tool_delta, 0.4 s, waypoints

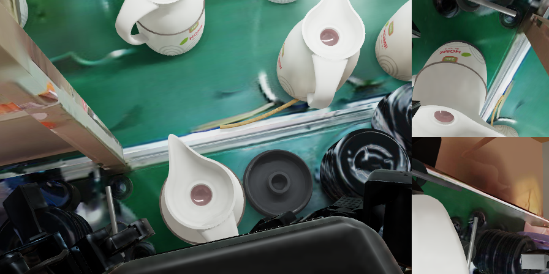R 56 772 -24, -73 62 -29, -40 -4 91, 22. L -116 697 6, 46 83 30, 70 -55 46, 69. Camera 938, 0 97 24, 100 0 0

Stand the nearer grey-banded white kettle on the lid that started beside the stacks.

R495495504497500498478 L500500500500500500501
